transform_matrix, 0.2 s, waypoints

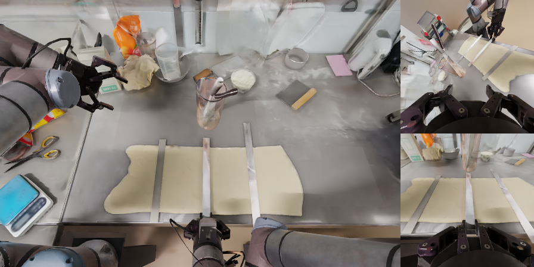R 137 -19 26, 60 -1 -80, -2 -100 0, 27. L 460 242 251, 5 -69 -72, -65 53 -55, 87. Camera 74 5 753, 46 -1 -89, 0 -100 1
right matrix: 0.801 -0.021 0.599 0.137 -0.015 -1.000 -0.014 -0.019 0.599 0.002 -0.801 0.026; gripper: 0.027
left matrix: -0.762 -0.646 0.046 0.460 -0.490 0.529 -0.693 0.242 0.424 -0.550 -0.719 0.251; gripper: 0.087

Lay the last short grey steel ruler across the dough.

right matrix: 0.801 -0.019 0.598 0.136 -0.014 -1.000 -0.014 -0.019 0.598 0.003 -0.801 0.020; gripper: 0.005
left matrix: -0.761 -0.647 0.047 0.460 -0.490 0.527 -0.694 0.242 0.424 -0.551 -0.719 0.251; gripper: 0.088
